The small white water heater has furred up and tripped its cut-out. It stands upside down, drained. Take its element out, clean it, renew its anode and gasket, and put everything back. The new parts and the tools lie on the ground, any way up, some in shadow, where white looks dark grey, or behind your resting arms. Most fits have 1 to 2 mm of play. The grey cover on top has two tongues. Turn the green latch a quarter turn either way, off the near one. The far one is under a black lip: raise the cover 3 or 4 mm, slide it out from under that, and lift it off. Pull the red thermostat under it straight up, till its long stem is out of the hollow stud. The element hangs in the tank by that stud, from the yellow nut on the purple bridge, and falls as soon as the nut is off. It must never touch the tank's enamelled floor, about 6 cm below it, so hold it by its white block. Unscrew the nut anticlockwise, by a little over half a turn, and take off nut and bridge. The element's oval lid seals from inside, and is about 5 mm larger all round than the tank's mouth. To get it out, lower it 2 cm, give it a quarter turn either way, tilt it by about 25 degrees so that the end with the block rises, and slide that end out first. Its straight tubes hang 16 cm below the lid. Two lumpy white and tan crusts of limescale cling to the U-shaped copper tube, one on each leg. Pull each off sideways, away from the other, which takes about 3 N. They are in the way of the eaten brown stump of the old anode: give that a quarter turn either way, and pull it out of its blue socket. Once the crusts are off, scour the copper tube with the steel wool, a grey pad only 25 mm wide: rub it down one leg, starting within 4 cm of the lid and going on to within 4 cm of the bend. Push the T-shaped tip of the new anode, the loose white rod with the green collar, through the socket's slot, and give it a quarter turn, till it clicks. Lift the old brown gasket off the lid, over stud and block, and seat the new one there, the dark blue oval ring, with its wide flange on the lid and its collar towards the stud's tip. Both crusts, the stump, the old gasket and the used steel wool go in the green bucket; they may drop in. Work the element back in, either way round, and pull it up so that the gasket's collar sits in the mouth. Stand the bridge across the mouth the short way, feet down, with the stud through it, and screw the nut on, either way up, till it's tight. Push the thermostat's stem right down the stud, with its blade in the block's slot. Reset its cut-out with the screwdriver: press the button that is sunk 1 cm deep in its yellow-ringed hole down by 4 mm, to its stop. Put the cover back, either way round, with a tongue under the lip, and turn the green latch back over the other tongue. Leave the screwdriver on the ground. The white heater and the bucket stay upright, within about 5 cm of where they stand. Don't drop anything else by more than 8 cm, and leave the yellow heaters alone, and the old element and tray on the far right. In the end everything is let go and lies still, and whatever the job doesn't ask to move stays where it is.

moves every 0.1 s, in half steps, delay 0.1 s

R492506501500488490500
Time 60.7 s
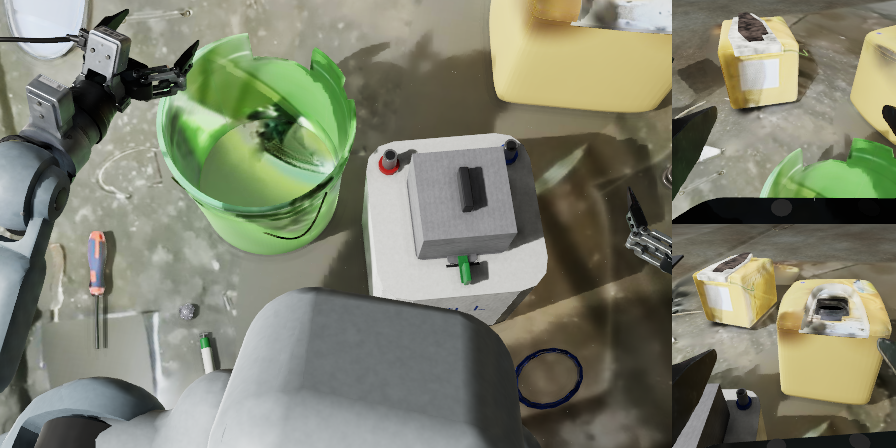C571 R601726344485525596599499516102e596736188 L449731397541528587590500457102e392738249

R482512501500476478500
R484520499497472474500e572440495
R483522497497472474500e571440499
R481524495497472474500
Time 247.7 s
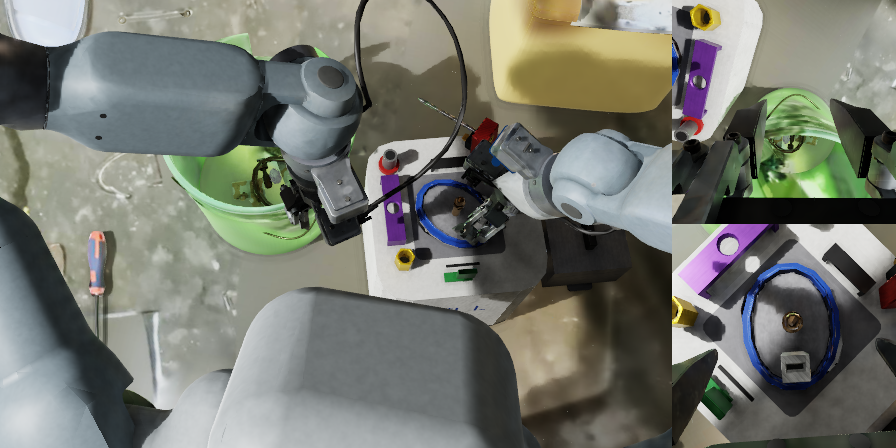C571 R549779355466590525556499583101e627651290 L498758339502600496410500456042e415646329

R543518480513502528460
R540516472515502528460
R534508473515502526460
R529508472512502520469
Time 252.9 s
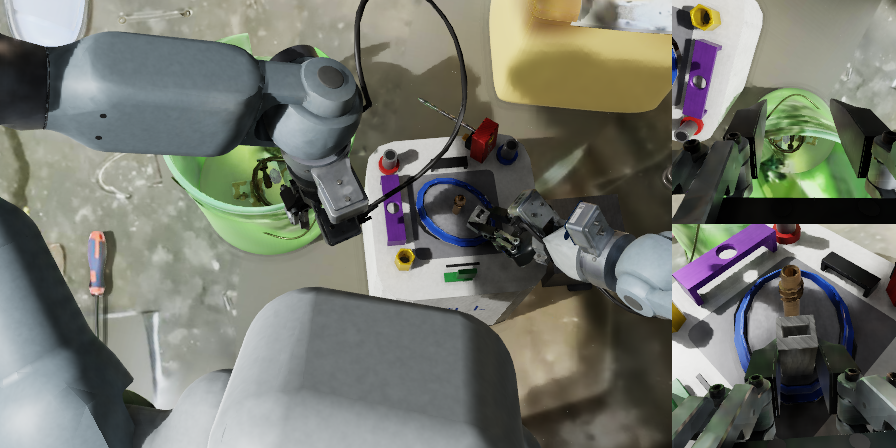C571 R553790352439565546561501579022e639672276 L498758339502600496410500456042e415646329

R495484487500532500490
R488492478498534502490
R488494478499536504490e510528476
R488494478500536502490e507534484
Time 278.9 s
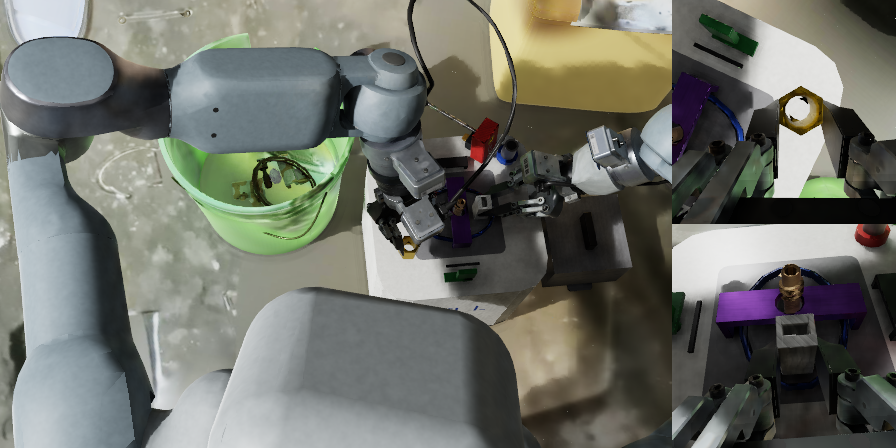C571 R555793357424565491490502599022e628688295 L530780338519594470417499444025e431684342

L509492506500462500490
L511494504500462498490
L511496504500464498490
L511498504500464500490
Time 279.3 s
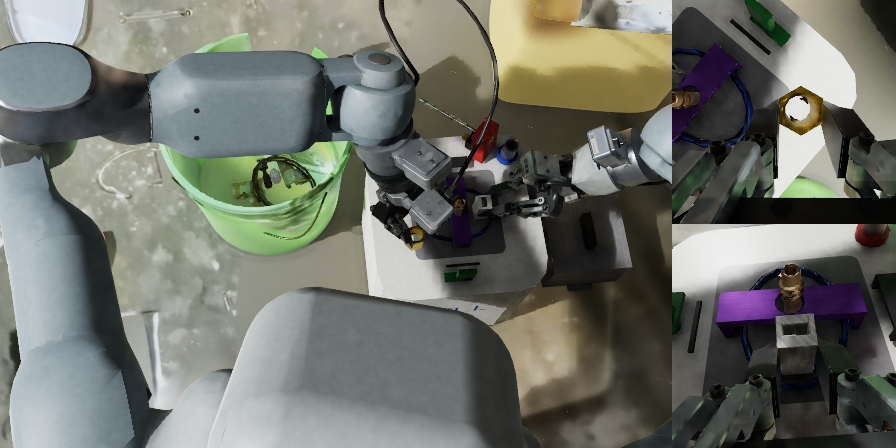C571 R555793357424565491490502599022e628688295 L532780340526594477436499423025e427686340

L511498506500462500490
L513496506500464498490
L511496506500464498490e501446506
L513496504500462498490e521390514
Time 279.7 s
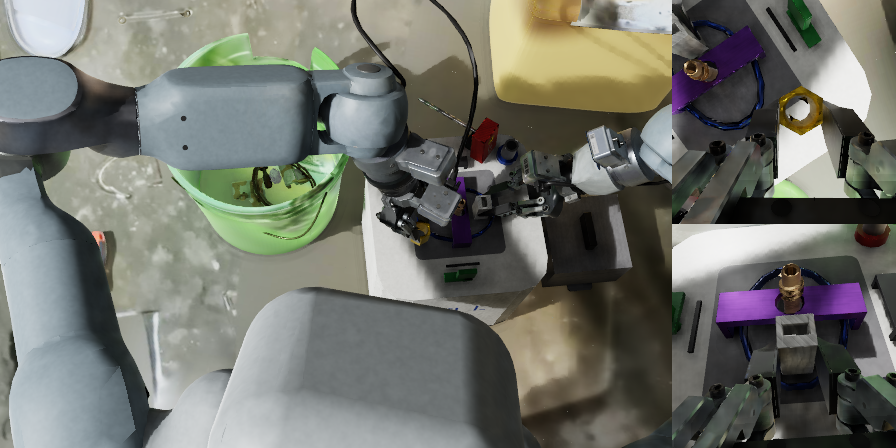C571 R555793357424565491490502599022e628688295 L536780341534593483460498408025e425685339

L499500518505464505490
L497502517503466506490
L500502512501464504490
L503500514502464502490e525448501
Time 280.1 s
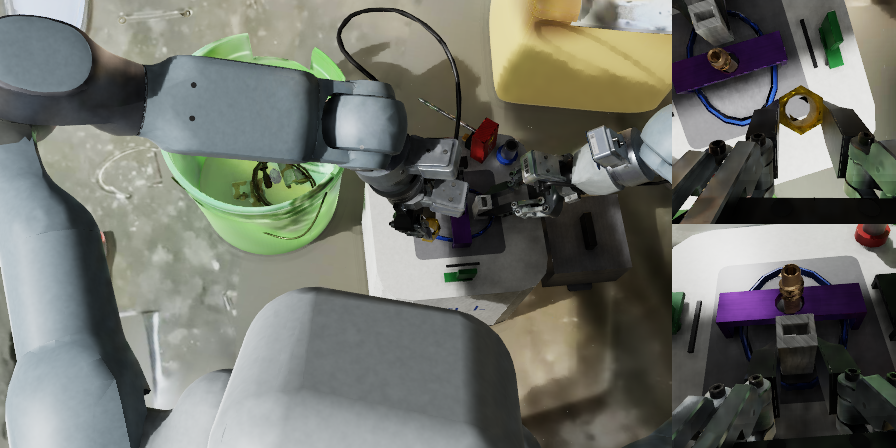C571 R555793357424565491490502599022e628688295 L537780344535593494488498401025e430670341

L504498511502466502490e521464502
L506498509502466502490
L508498509502464502490
L513498502500464500490e519494505
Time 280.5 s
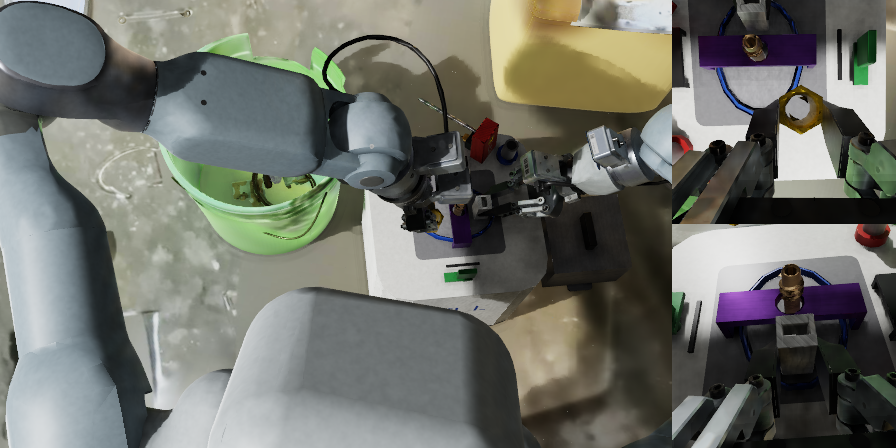C571 R555793357424565491490502599022e628688295 L539780347535594505515500401025e433666342

L513498504500464500490e529482505
L510498508500464502490
L508498511500464500490
L514498508502464500490e535482504
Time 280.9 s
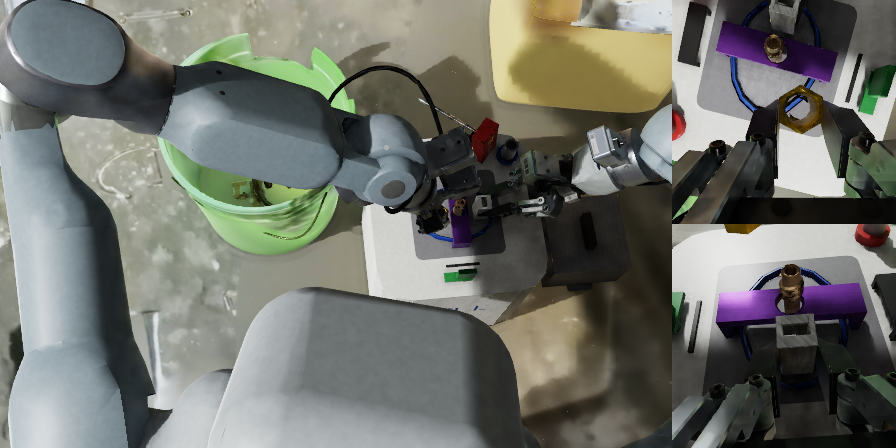C571 R555793357424565491490502599022e628688295 L541780350532594514542499409025e438665343

L513500506500464500490e542480504
L508498509502466502490
L507498515502464500490
L512498510500464500490
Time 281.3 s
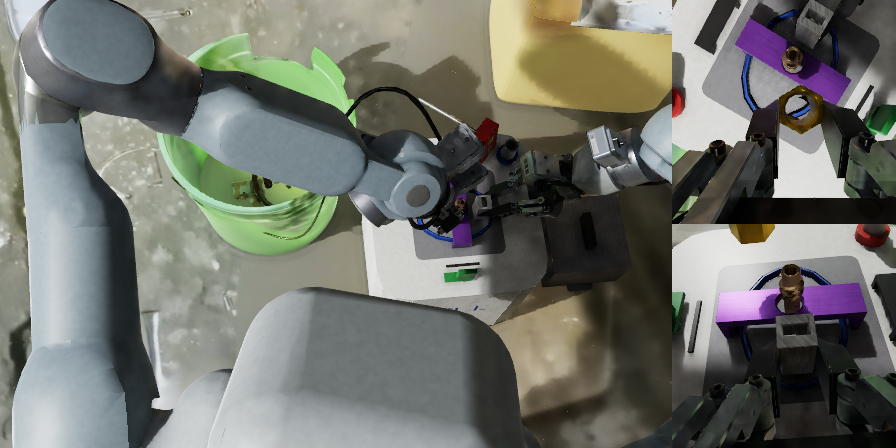C571 R555793357424565491490502599022e628688295 L543780351527594522565500424025e444665344

L514498508500462500490
L514496510500462500490e518546507
L514498508500464500490e511560506
L517500505500462498490
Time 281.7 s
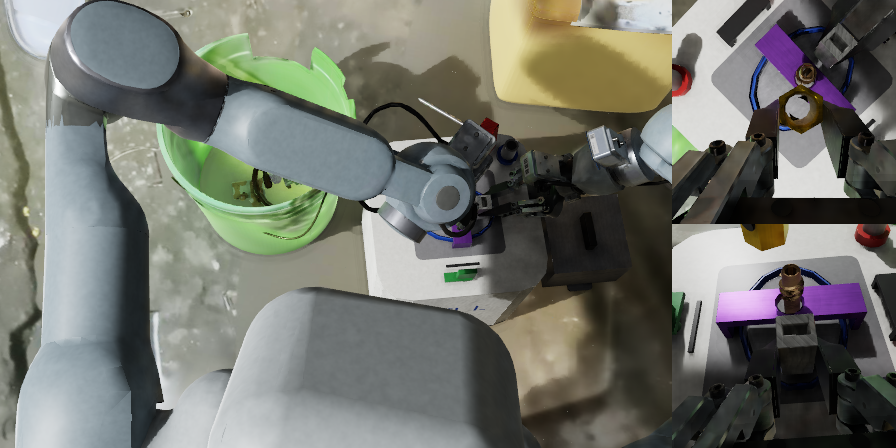C571 R555793357424565491490502599022e628688295 L544780354520594529581501441025e449670344

L517500505500462498490
L516498507500462498490e520558500
L507498507500478498490e504556499
L513502502498478498490
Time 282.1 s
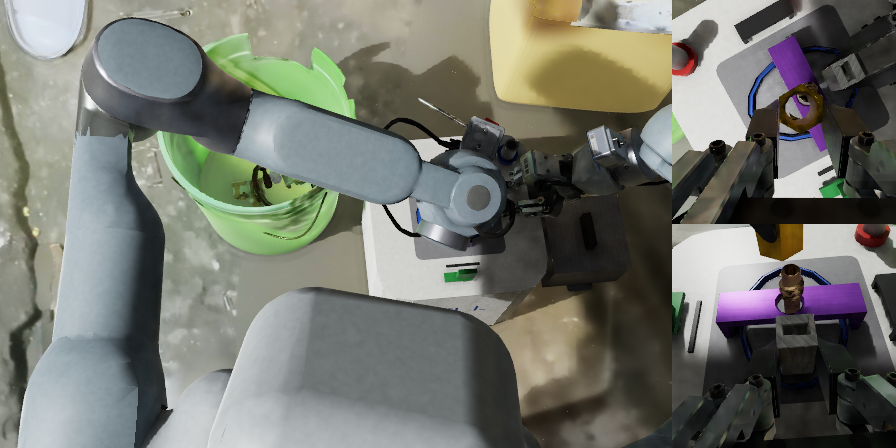C571 R555793357424565491490502599022e628688295 L547780355513593533594500465025e454680345

L508498509500468500490
L511498504500478500490e518528499
L509498504500478500490e516532497
L509500506498468498490
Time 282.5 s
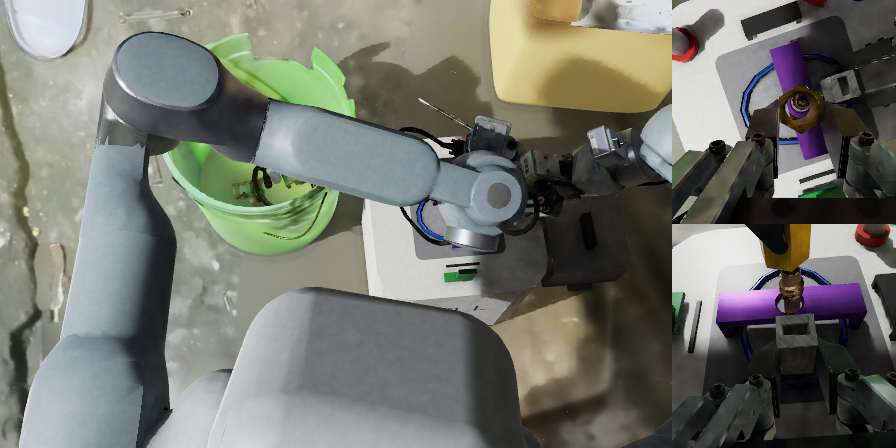C571 R555793357424565491490502599022e628688295 L547780357505593535599501483025e458685345

L511498504498478498490
L505498503500494500490
hold
hold
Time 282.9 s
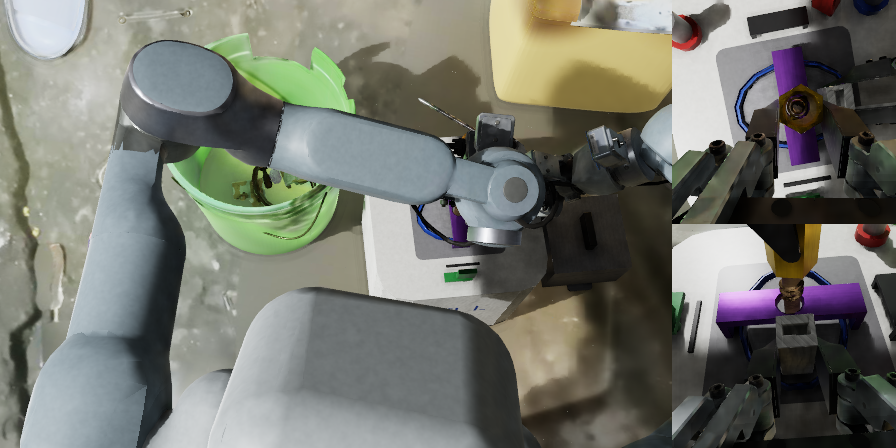C571 R555793357424565491490502599022e628688295 L549780358503594535600500492025e460688344

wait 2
L500508500
L500516498
L499526496
L500528498
L498526500
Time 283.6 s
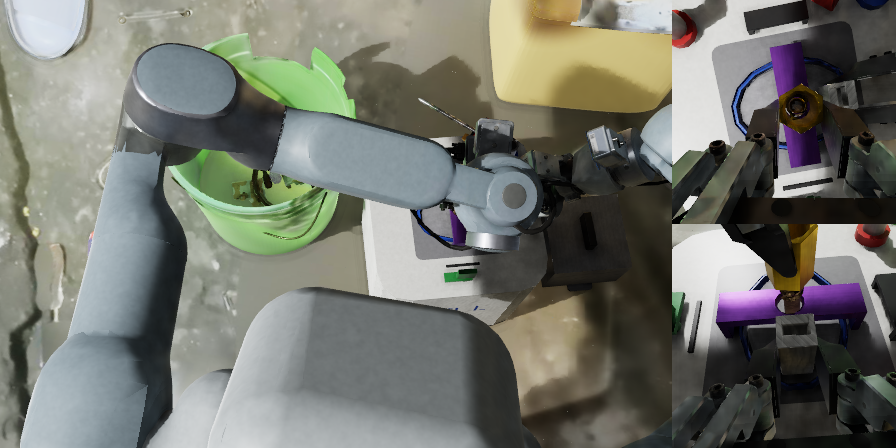C571 R555793357424565491490502599022e628688295 L549784357503593536600500492025e461690344

L498524500
L500520500
L500516500
L500508500500516500490
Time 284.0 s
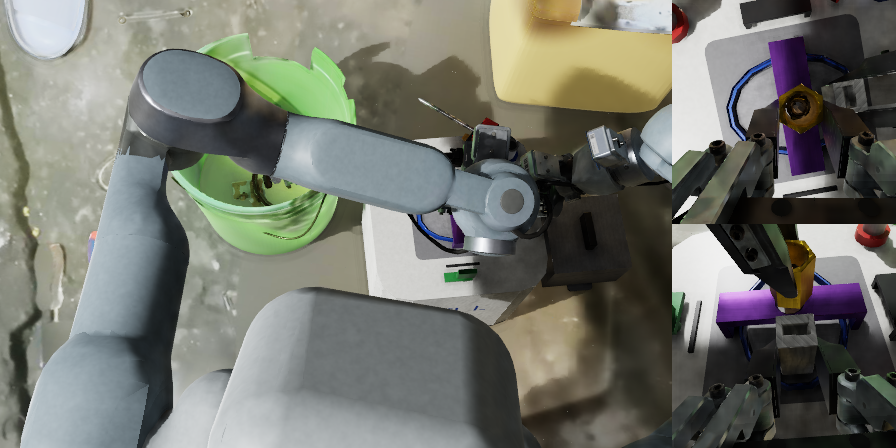C571 R555793357424565491490502599022e628688295 L549787357503593535600500492025e461691344

L500508500500534500490e470504502
L500508500500540500490e462502501
L500508498500538498490
L500508498500538498490
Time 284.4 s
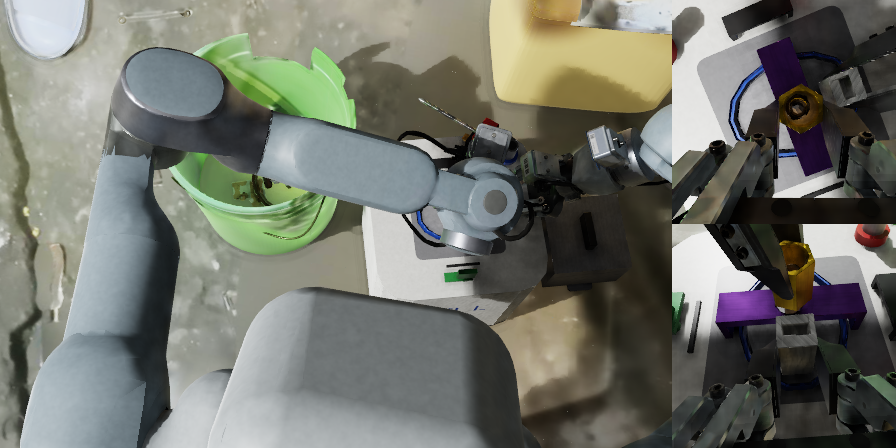C571 R555794357424565491490502600022e628688295 L549787357512593534594500467025e455690344

L498506498500540500490
L498506498500540500490
L498506498500540500490e465502498
L498506498498538500490e467502498
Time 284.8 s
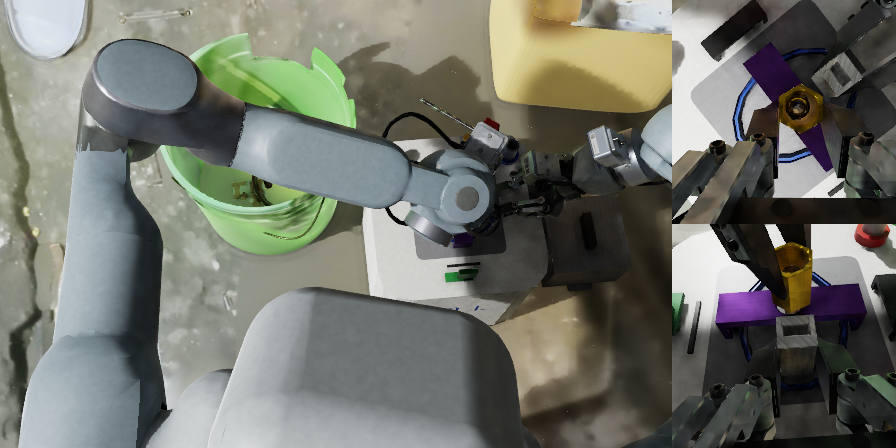C571 R555793357424565491490502600022e628688295 L550787357521593530580501440025e449688344

L500506498498536500490
L498506498498538500490
L498506498500538500490
L498506498498538500490
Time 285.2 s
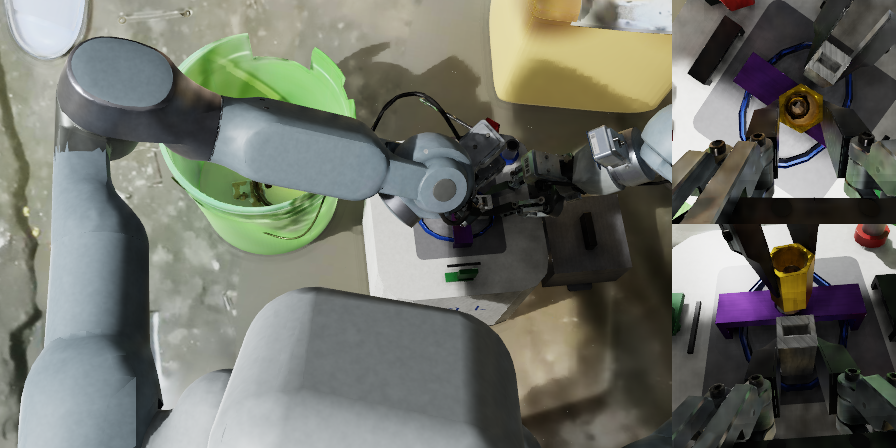C571 R555793357424565491490502600022e628688295 L550787357529593523560501420025e444684344

L498506498498538500490e501446504
L498506500498538498490e509436504
L496506501500538500490
L498506500500538502490
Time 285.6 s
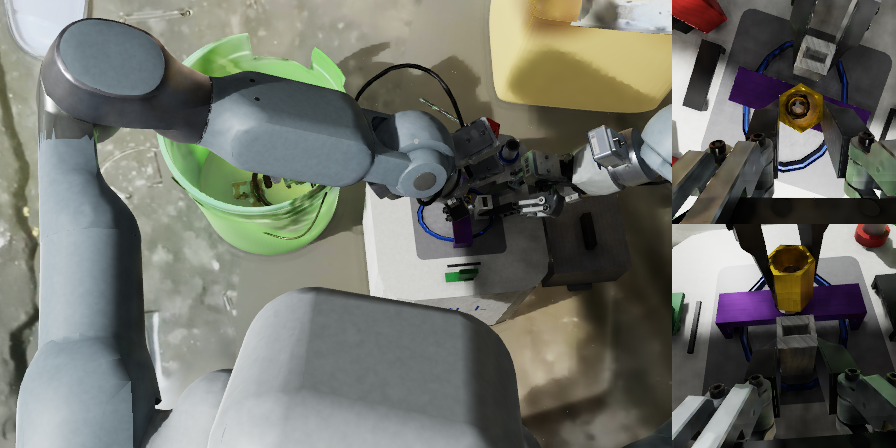C571 R556793357424565491490502600022e628688295 L550788357535593513535500406025e444676344

L498506498500538502490e522452500
L498506498500538500490e531442500
L498506500500538502490
L498506498500538502490
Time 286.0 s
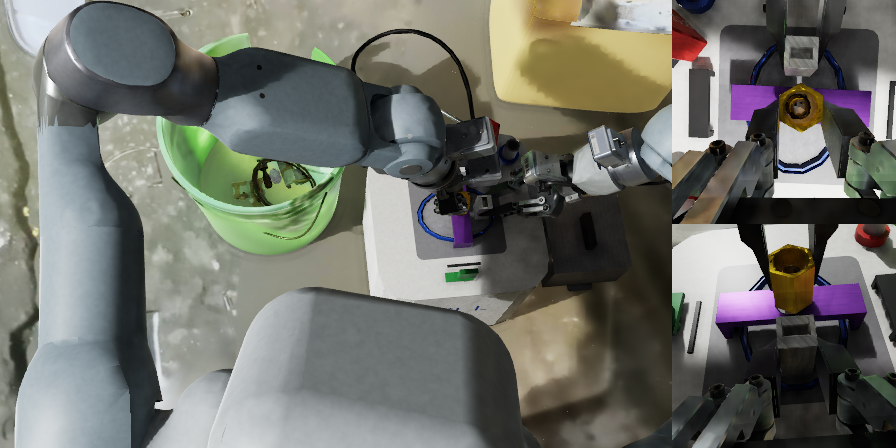C571 R556793357424565491490502600022e628688295 L550788357536593503508501400025e447668344

L498506498500538500490
L498506498498538500490e532472498
L498506498498540502490e534480498
L498506500500540502490
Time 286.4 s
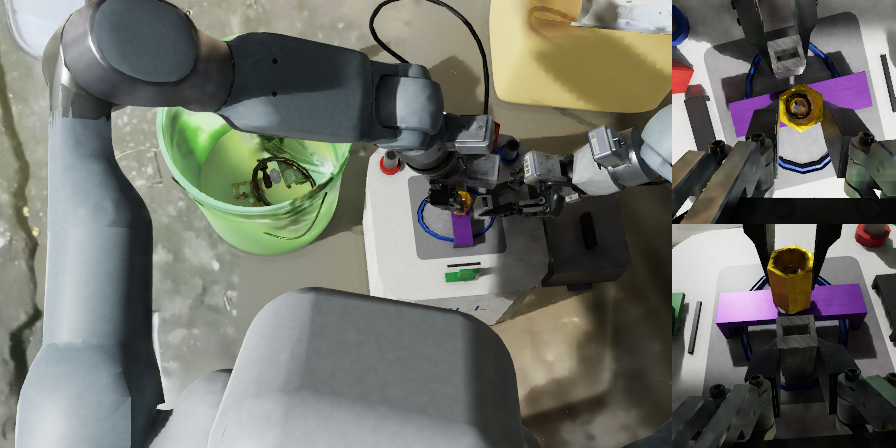C571 R556793357424565491490502600022e628688295 L550788356536593493478501402025e452663344

L498506498500538500490
L498506498500538500490
L498506498500538502490e509524504
L498506498500538502490e505534505
